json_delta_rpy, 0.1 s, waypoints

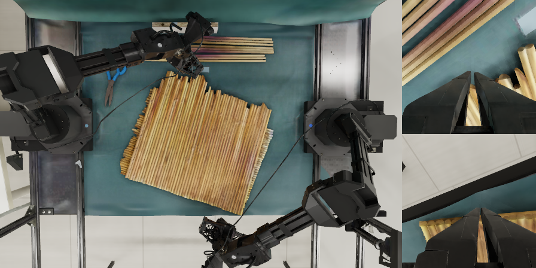R -341 -78 49, -2 2 -100, 40 91 1, 0. L 209 60 47, 2 -2 -100, -61 -79 1, 0. Camera -1 0 850, -3 -1 -100, 1 -100 1

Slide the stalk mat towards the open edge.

{"right": {"position": {"x": 3.7, "y": -3.5, "z": -24.6}, "rotation": {"roll": -1.2, "pitch": -1.0, "yaw": -0.2}}, "left": {"position": {"x": -1.8, "y": 3.6, "z": -21.5}, "rotation": {"roll": 1.3, "pitch": 0.8, "yaw": 0.1}}}
